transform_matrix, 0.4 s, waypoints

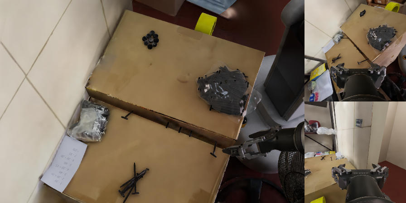R 422 -329 197, 93 28 -25, 29 -96 1, 102. L 461 223 137, 46 -41 -79, -88 -14 -45, 102. Camera 744 373 961, -16 -37 -92, -92 40 0
right matrix: 0.235 0.287 0.929 0.422 0.078 -0.958 0.276 -0.329 0.969 0.008 -0.248 0.197; gripper: 0.102
left matrix: -0.072 -0.884 0.462 0.461 -0.902 -0.141 -0.409 0.223 0.427 -0.446 -0.787 0.137; gripper: 0.102

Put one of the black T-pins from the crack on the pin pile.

left matrix: -0.304 -0.897 0.320 0.465 -0.946 0.246 -0.209 0.211 0.109 -0.366 -0.924 0.118
